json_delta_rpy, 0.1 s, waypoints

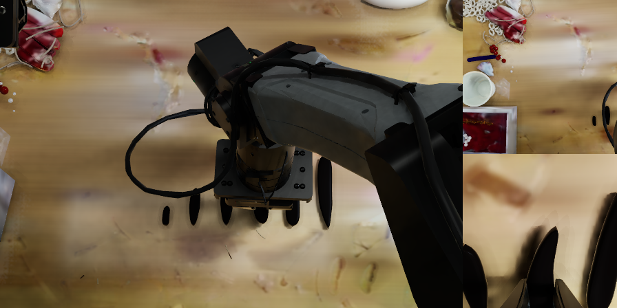R 242 -21 19, -1 0 -100, -3 -100 0, 17. L 276 225 321, 49 1 -87, -1 -100 -2, 98. Camera -17 0 693, 43 2 -90, 2 -100 -1

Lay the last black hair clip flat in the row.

{"right": {"position": {"x": -1.1, "y": 0.6, "z": -1.4}, "rotation": {"roll": -0.2, "pitch": 0.5, "yaw": 0.6}, "grip": 0.13}, "left": {"position": {"x": 0.1, "y": -0.1, "z": 0.3}, "rotation": {"roll": 0.0, "pitch": -0.1, "yaw": 0.0}}}
